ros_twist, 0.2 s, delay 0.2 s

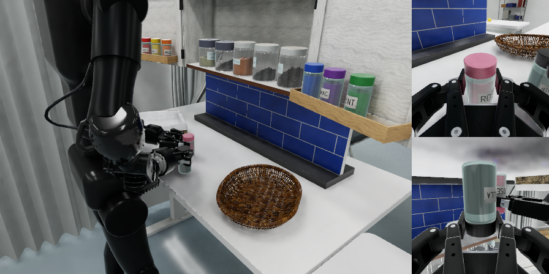R 216 -87 88, 85 48 -21, -49 87 1, 44. L 284 -6 74, 66 -74 -13, -75 -66 0, 45. Camera -215 -819 519, 53 75 -41, 82 -58 0

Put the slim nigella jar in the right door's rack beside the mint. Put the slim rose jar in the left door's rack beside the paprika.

right_twist: {linear: {x: 0.002, y: -0.001, z: 0.095}, angular: {x: 0.00, y: 0.00, z: 0.00}}
right_gripper: {position: 0.000}
left_twist: {linear: {x: -0.004, y: 0.000, z: 0.098}, angular: {x: 0.00, y: 0.00, z: 0.00}}
left_gripper: {position: 0.000}
